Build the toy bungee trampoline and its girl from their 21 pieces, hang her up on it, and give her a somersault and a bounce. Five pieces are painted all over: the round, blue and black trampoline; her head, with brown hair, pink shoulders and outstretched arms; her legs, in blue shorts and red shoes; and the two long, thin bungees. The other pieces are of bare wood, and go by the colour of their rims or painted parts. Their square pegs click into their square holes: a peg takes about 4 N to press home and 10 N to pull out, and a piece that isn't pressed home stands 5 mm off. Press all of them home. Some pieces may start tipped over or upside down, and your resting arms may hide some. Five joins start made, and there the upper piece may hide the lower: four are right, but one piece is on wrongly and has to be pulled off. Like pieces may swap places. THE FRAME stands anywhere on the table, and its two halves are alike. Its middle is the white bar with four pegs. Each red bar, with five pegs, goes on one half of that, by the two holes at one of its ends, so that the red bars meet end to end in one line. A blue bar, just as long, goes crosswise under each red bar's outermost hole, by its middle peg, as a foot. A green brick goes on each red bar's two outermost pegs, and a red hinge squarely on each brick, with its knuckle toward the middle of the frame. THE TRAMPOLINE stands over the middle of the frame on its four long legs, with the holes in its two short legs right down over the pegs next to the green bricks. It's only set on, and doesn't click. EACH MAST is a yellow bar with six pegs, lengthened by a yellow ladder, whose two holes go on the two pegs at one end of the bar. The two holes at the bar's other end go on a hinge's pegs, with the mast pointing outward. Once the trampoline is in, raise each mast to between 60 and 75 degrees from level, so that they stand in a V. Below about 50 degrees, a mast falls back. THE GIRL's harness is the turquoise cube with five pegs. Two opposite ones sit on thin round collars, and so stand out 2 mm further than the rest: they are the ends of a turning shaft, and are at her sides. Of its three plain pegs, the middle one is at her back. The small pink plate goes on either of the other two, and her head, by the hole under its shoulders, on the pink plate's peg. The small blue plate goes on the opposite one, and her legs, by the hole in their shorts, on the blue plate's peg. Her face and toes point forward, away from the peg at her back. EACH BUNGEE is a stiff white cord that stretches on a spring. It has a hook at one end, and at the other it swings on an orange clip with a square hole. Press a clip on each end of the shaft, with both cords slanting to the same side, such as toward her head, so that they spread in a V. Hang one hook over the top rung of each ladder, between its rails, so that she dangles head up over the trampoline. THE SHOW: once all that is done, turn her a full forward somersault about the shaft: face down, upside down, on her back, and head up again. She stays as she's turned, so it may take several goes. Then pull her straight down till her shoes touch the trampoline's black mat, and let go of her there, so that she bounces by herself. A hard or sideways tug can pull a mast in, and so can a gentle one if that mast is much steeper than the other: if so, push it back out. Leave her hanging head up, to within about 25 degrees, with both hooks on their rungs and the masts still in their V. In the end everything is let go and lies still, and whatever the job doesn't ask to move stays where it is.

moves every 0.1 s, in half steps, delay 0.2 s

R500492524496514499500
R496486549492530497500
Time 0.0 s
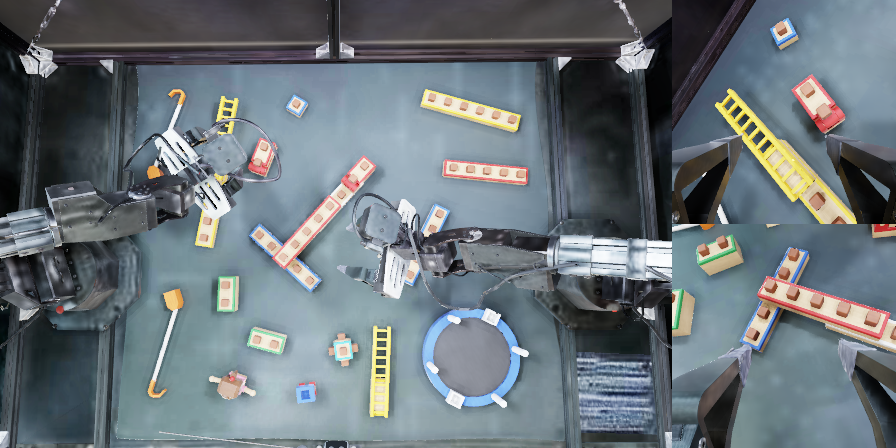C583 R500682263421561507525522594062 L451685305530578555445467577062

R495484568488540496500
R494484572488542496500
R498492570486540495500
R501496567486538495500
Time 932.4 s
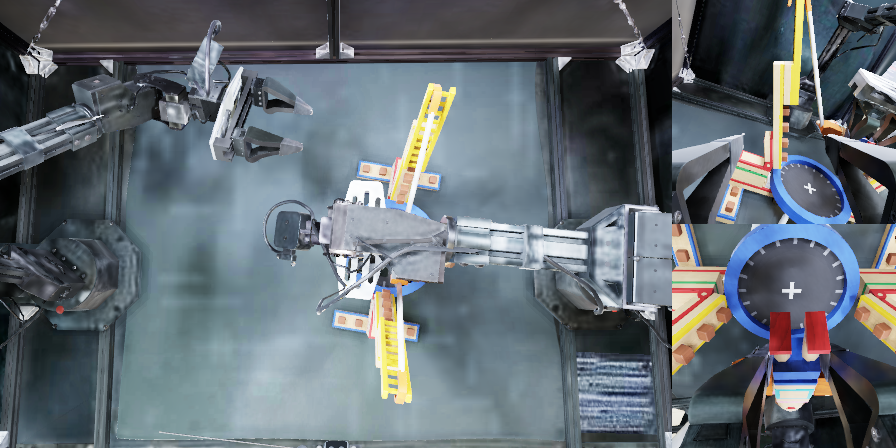C583 R512663263519598500512498599030 L487652304598501482516539591061

R495488506500502503528
R494488508499502504516
R493486507
R494486508
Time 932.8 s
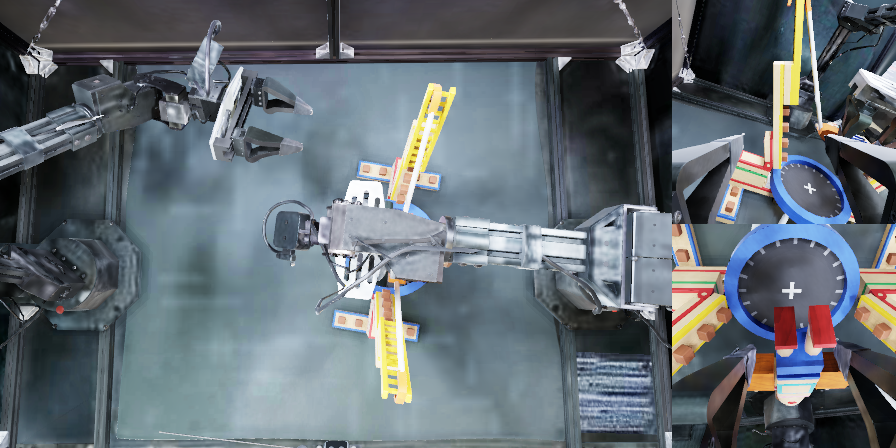C583 R512663263520598500512498599056 L487652304598501482516539591061

R494488508
R494488508
R500468507503502517500
R505448506505502531500
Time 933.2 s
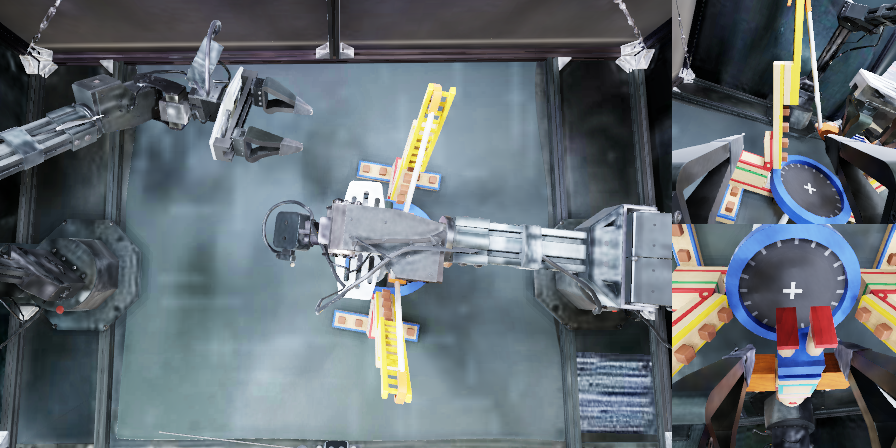C583 R512663263519598499512498599057 L487652304598501482516539591061

R514442505505502544500
R519446504506502546500
R522460504506502546500
R525466503506502546500
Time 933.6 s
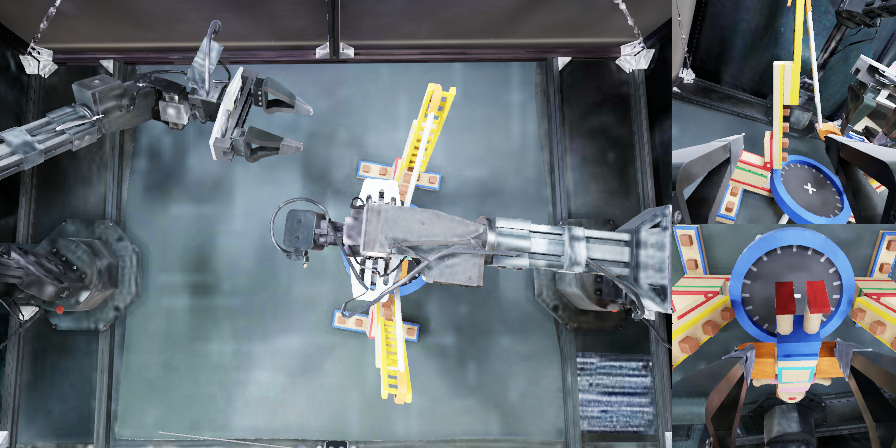C583 R514659263504600501513498599057 L487652304598501482516539591061

R528474503506502546500
R528480503506502546500
R529486501506502546500
R529490501506500546500
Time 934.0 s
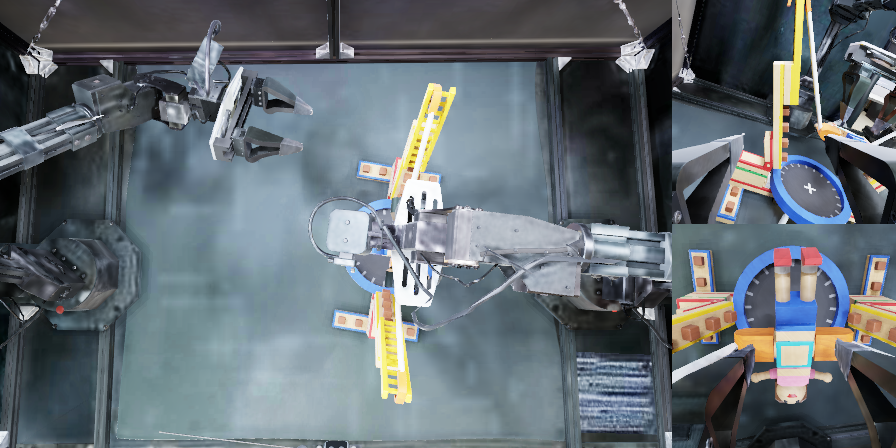C583 R519655262478597504512498599057 L487652304598501482516539591061

R532496501507500545500
R532498501505502544500
R532504501505502544500
R531508498504502545500
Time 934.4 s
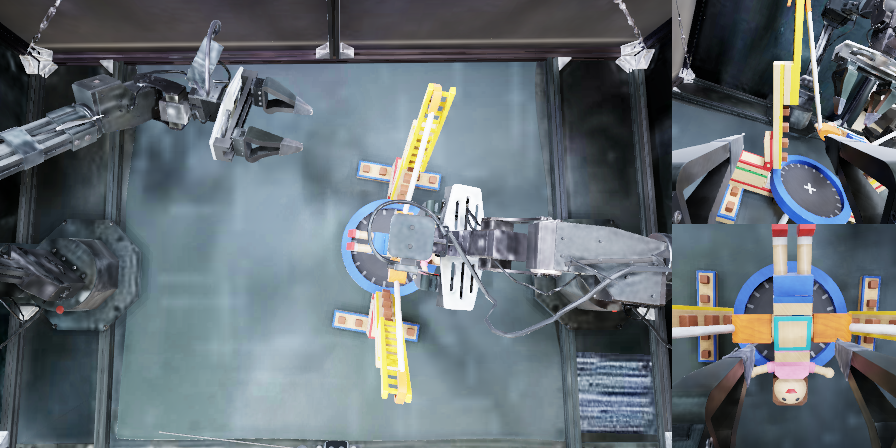C583 R525655262454588507512498599057 L487652304598501482516539591061

R531512498504502545500
R531516498505502544500
R532520496505500544500
R532524496504500542500
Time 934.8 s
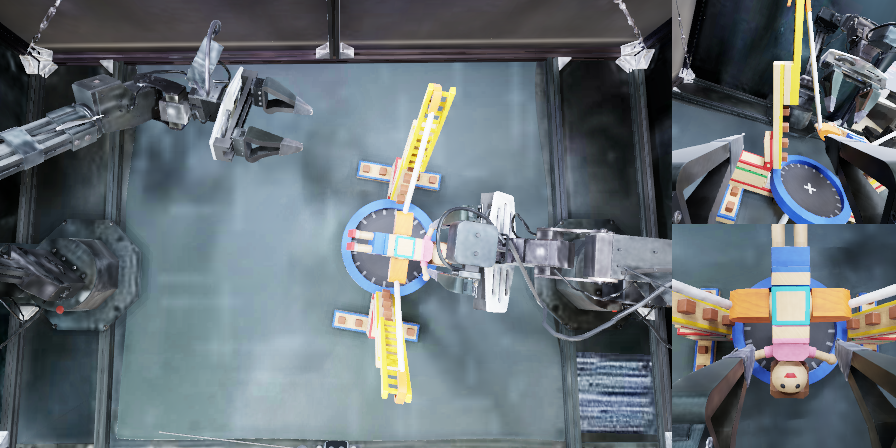C583 R532658261432573510513498599057 L487652304598501482516539591061

R534528497504500542500
R534530497504500542500
R528534498505502541500
R523534499503502540500
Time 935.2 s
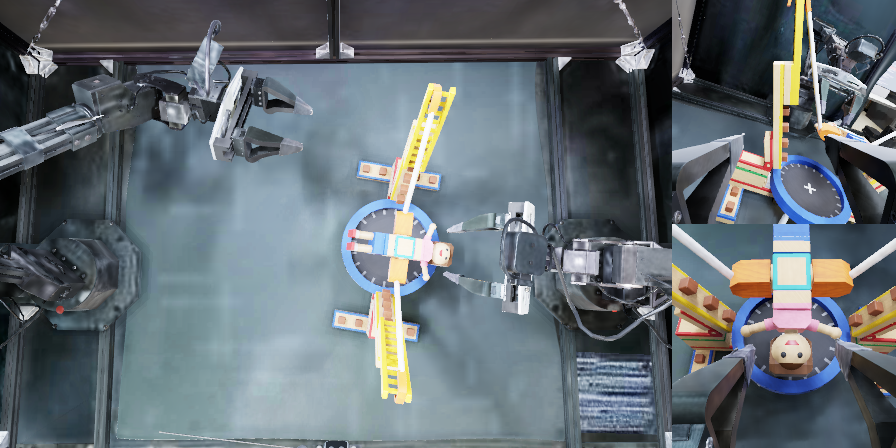C583 R539663260416553511512498599057 L487652304598501482516539591061

R512522501501502526500
R491512506501504513500
R477508508
R471510509
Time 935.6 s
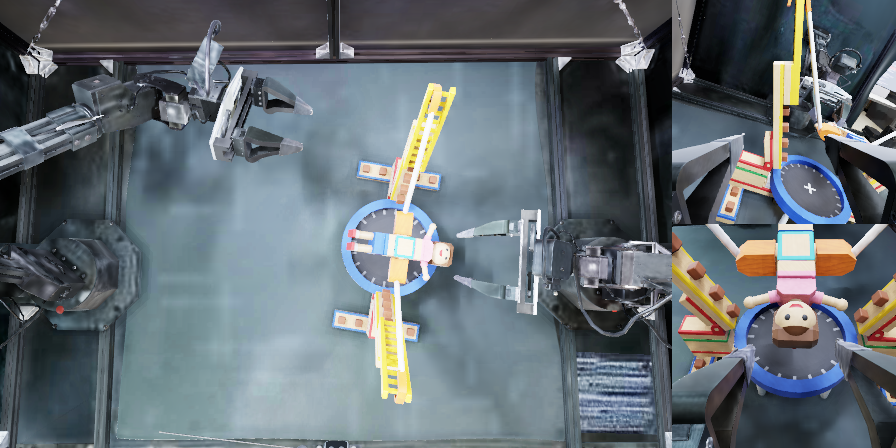C583 R543668259407534510511498599057 L487652304598501482516539591061

R473510507
R475506504
R475500504
R474496506
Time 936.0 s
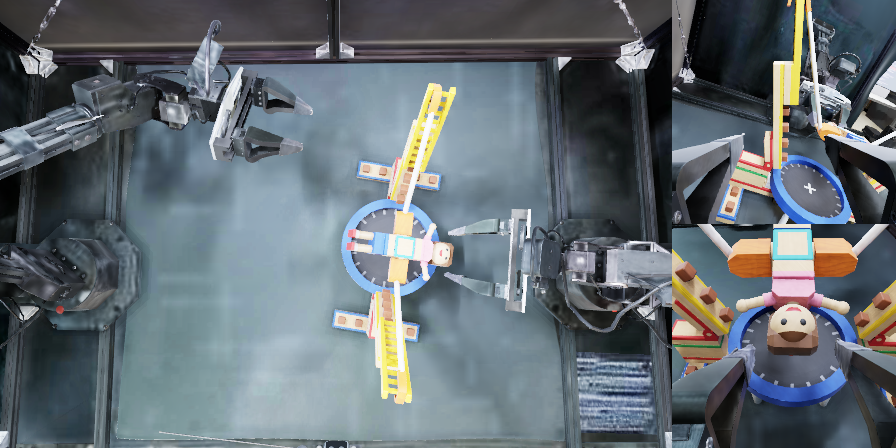C583 R540670260407534512512498599057 L487652304598501482516539591061

R472496504
R476494505
R482492504
R486492505
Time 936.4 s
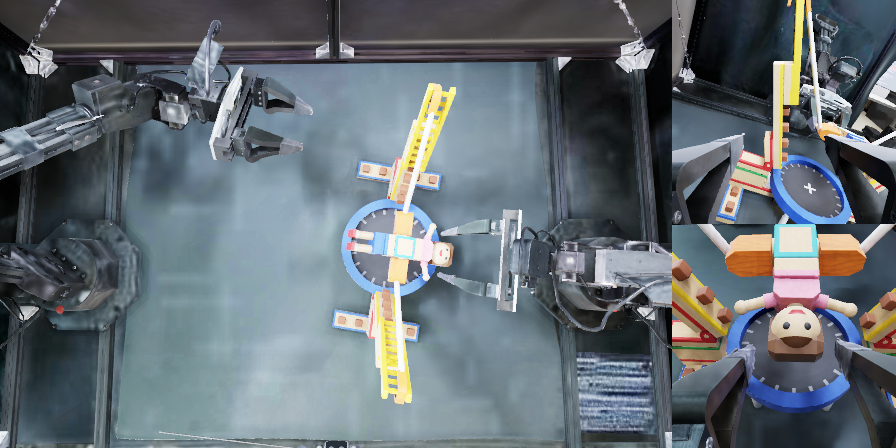C583 R538672260407534512512498599057 L487652304598501482516539591061

R488490503
R488490503
R488490503
R488490503
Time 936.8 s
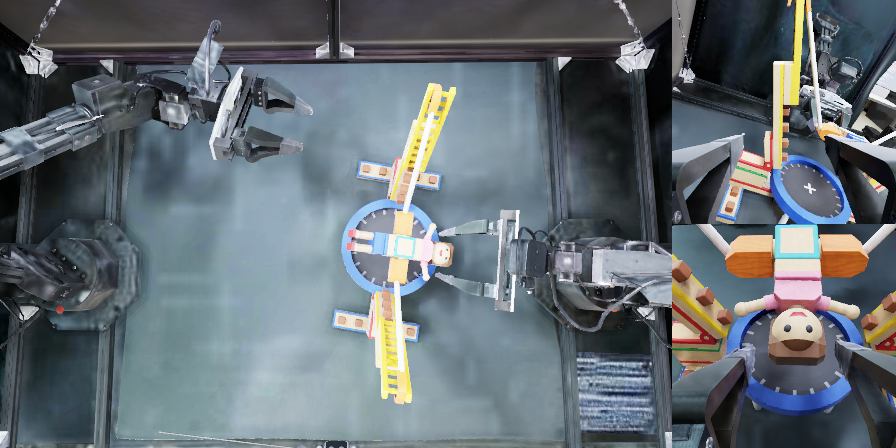C583 R537672260407534512512498599057 L487652304598501482516539591061

R488490503
R488490503
R488490503
R488488503
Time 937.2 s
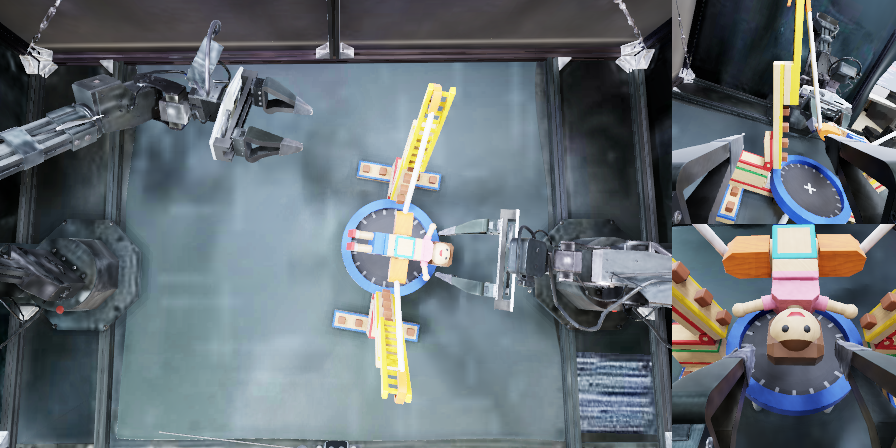C583 R537672260407534512512498599057 L487652304598501482516539591061

R488488503
R489490505
R489490505
R489490505
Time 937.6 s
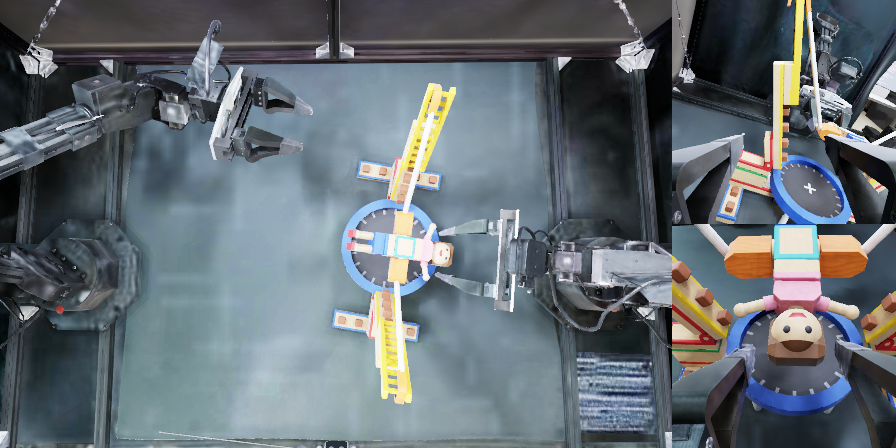C583 R537672260407534512512498599057 L487652304598501482516539591061

R489490505
R489490505
R489490505
R489490505
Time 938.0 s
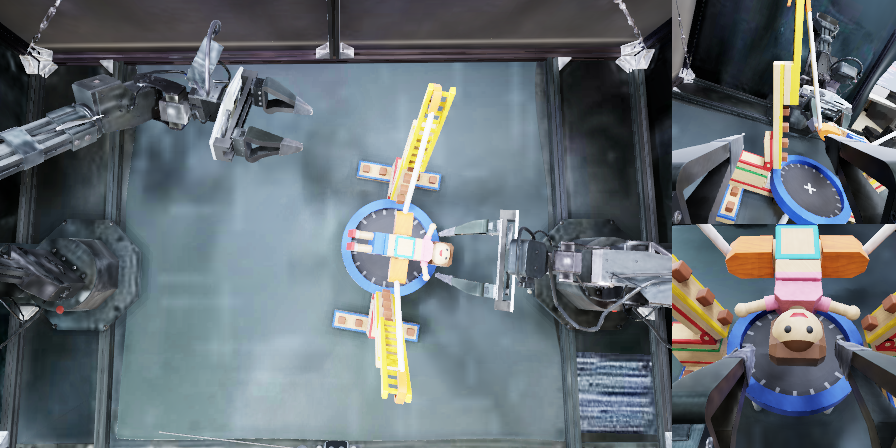C583 R537672260407534512511498599057 L487652304598501482516539591061

R489490505
R489490505
R489490505
R489490505
R489490505
R489490505
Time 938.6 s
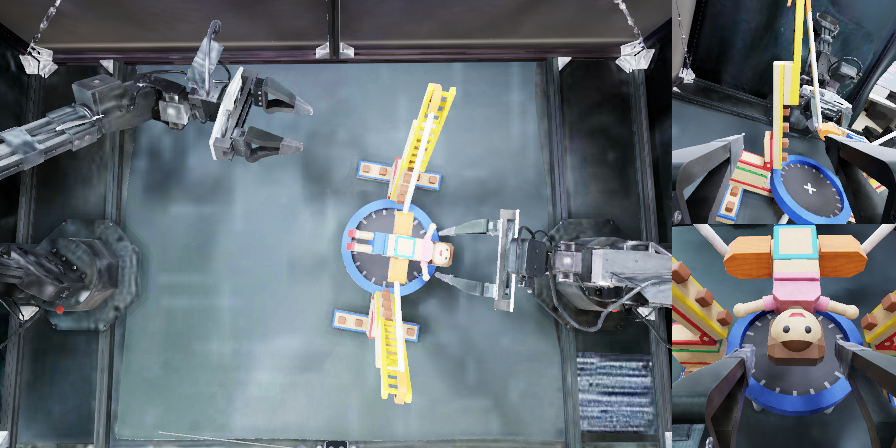C583 R537672260407534512512498599057 L487652304598501482516539591061

R489490505
R489490505
R489490505
R488490503
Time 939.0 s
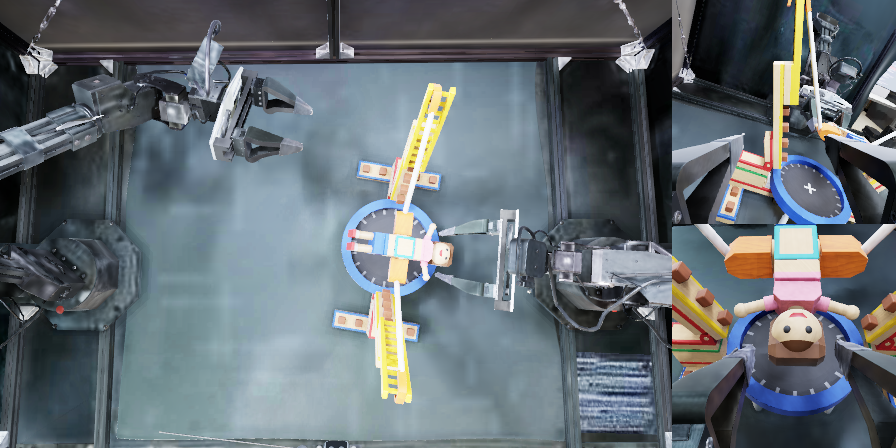C583 R537672260407534512512498599057 L487652304598501482516539591061

R488490503
R488490503
R488488503
R488488503
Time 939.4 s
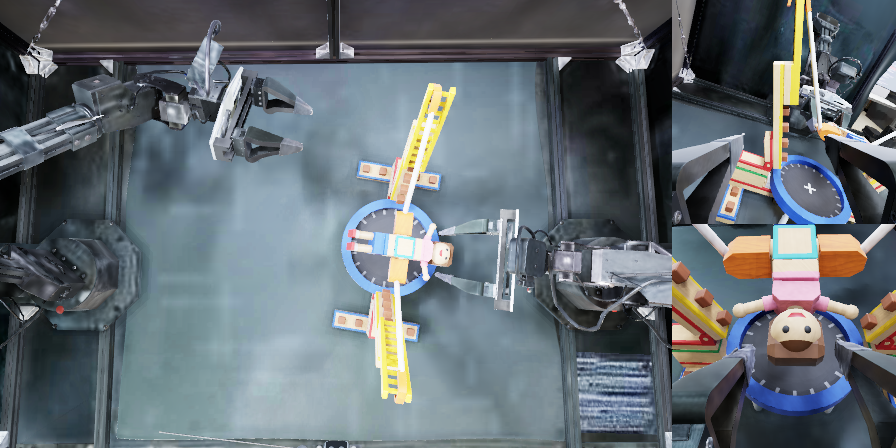C583 R537672260407534512512499599057 L487652304598501482516539591061

R490492503
R492494504
R493494503
R492494504
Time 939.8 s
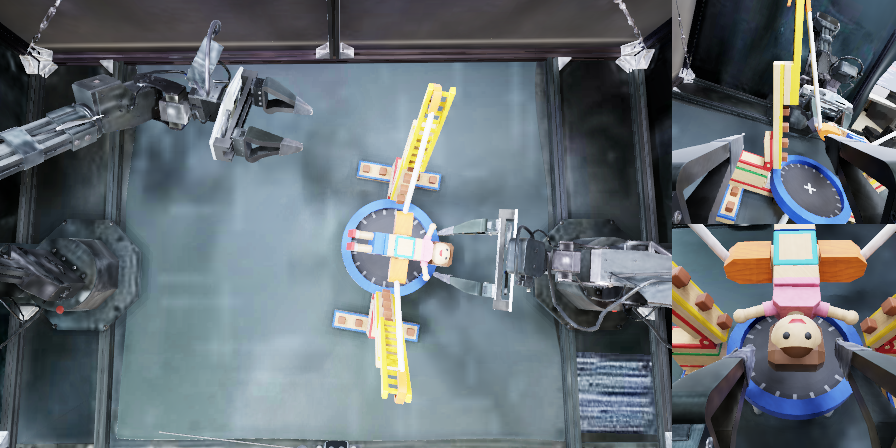C583 R536671260407534512512498599057 L487652304598501482516539591061

R492494504
R493494503
R495492504
R493492503
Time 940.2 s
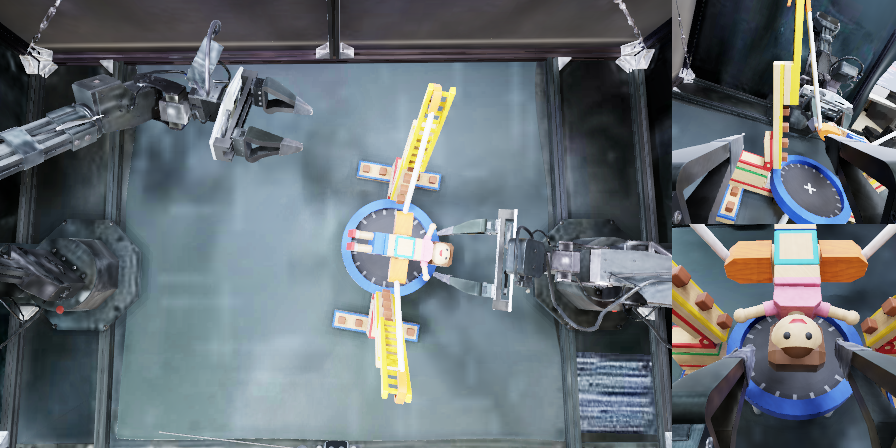C583 R536672260407534512512498599057 L487652304598501482516539591061

R493494503
R493494503
R493492503
R493492503
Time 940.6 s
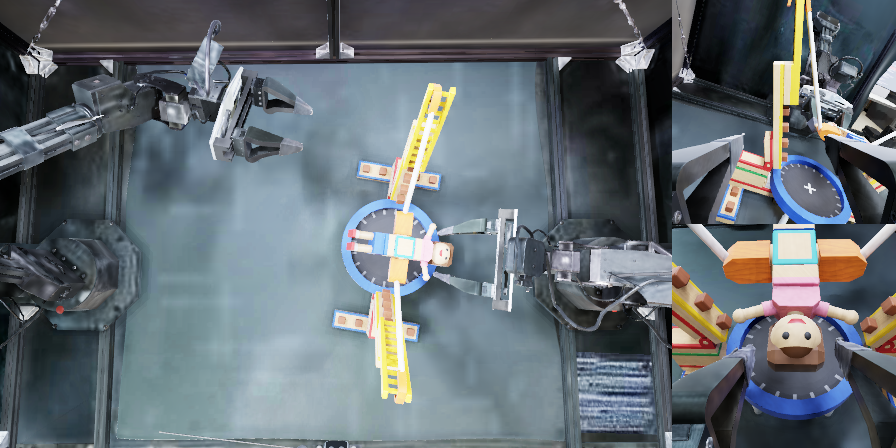C583 R536672260407534512512499599057 L487652304598501482516539591061

R493492503
R495494504
R495494504
R495494504
R495494504
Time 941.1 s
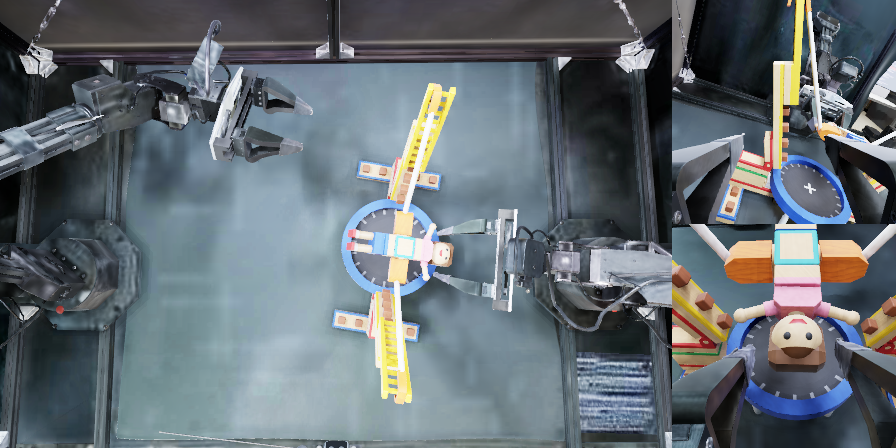C583 R536672260407534512512498599057 L487652304598501482516539591061

R495494504
R494494505
R494494505
R495496504
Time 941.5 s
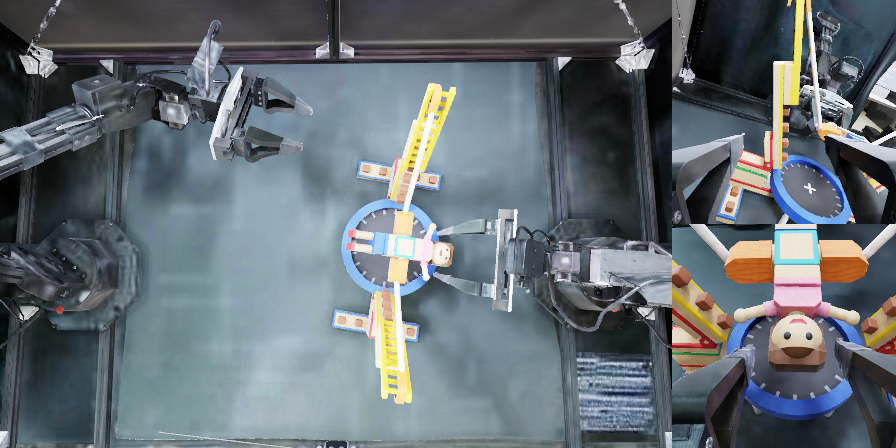C583 R536672260407534512512498599057 L487652304598501482516539591061

R495496504
R495492504
R495492504
R495494504
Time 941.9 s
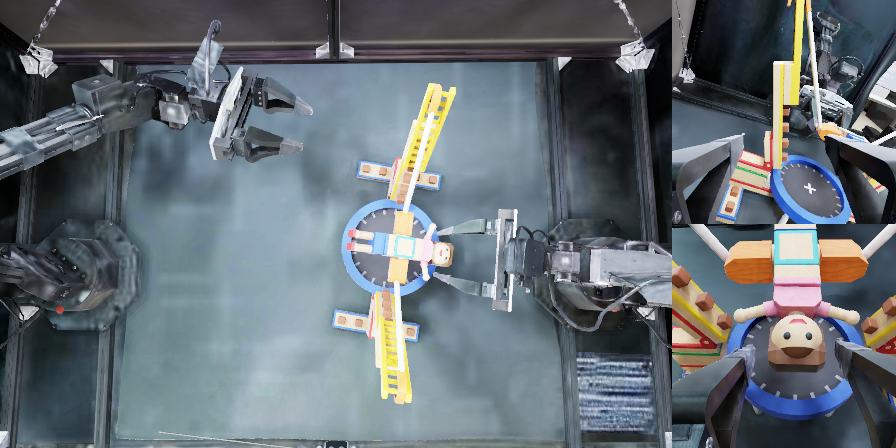C583 R536672260407534512512498599057 L487652304598501482516539591061

R493496503
R495496504
R495494504
R495492504499502502495
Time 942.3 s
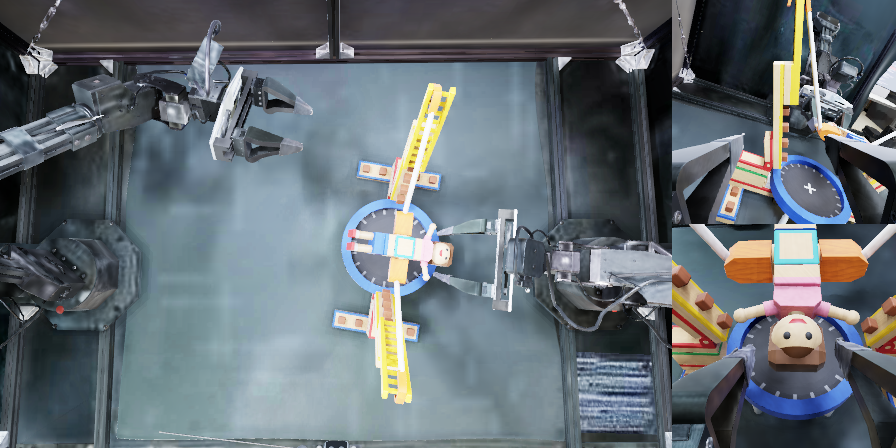C583 R536672260407534512512498599057 L487652304598501482516539591061

R495492504500502503495
R493496503499500502494
R493494503499500502494
R495494504500500500494
R495494506500502500494
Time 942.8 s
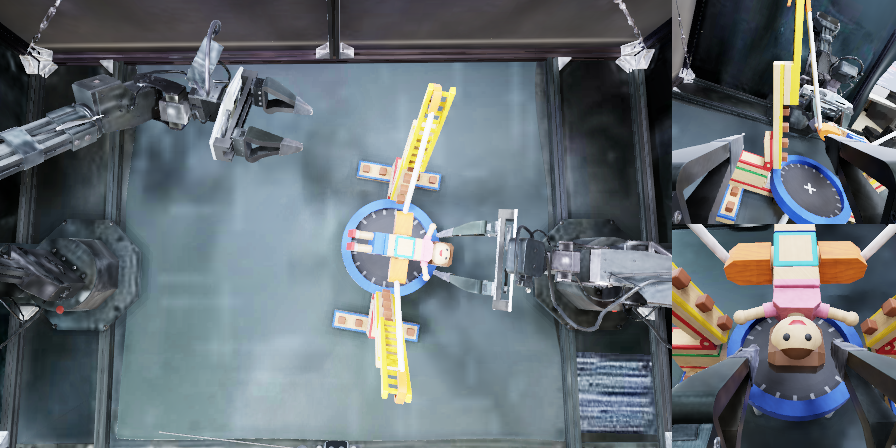C583 R536671260406533512512498599050 L487652304598501482516539591061

R495496506499504502494
R494496505499504502494
R494494505499502502494
R494496501499500502494
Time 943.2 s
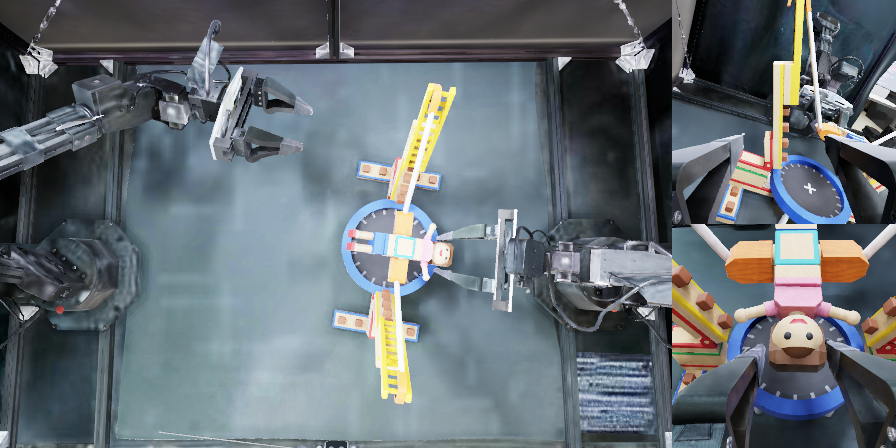C583 R536671260407534512512498599041 L487652304598501482516539591061

R496496502500500500494
R495496504500502500494
R495496504497502500495
R495498504497502500495
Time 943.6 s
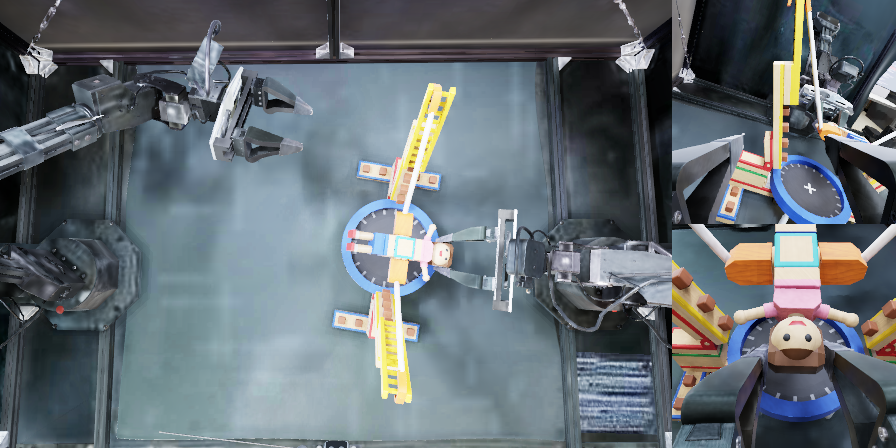C583 R536671260406533512512498599035 L487652304598501482516539591061

R495496504500500500507
R495494504
R496496505
R495496506
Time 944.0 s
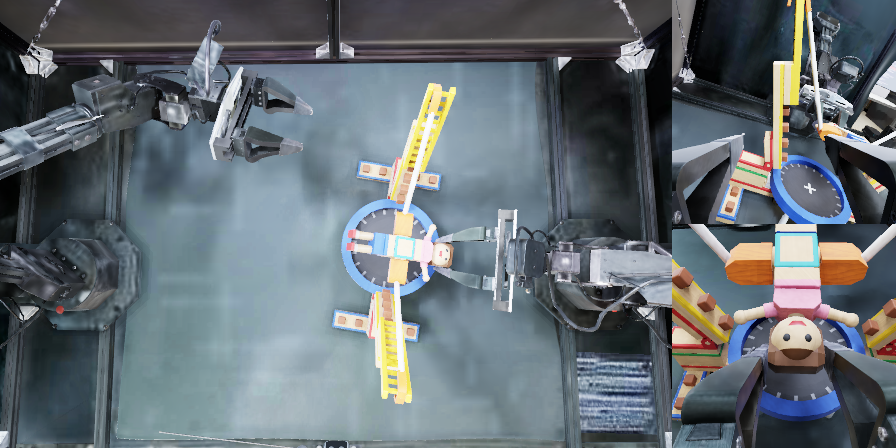C583 R536671259406534511511498599035 L487652304598501482516539591061

R494494505
R494496505
R495496506
R494494505
